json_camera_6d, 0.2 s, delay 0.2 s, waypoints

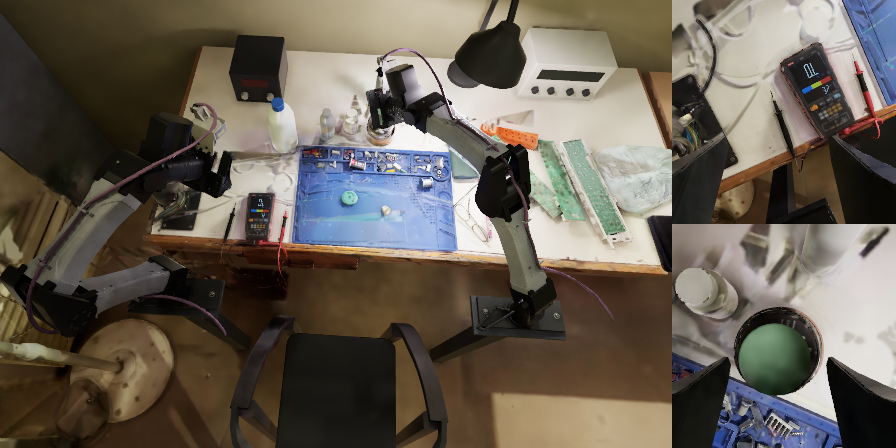R 137 -310 1115, -26 -37 89, 94 -31 15, 73. L -279 -109 900, 31 -22 92, 88 44 -19, 75. Camera 984, 1 -42 -91
{"right": {"position": [0.137, -0.310, 1.115], "rotation": [-0.222, -0.877, -0.427, 0.939, -0.310, 0.148], "gripper": 0.073}, "left": {"position": [-0.279, -0.109, 0.900], "rotation": [0.362, -0.872, -0.329, 0.878, 0.437, -0.193], "gripper": 0.075}}

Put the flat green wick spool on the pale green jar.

{"right": {"position": [0.137, -0.312, 1.113], "rotation": [-0.218, -0.873, -0.436, 0.940, -0.309, 0.148], "gripper": 0.073}, "left": {"position": [-0.278, -0.108, 0.900], "rotation": [0.356, -0.871, -0.339, 0.881, 0.434, -0.189], "gripper": 0.075}}
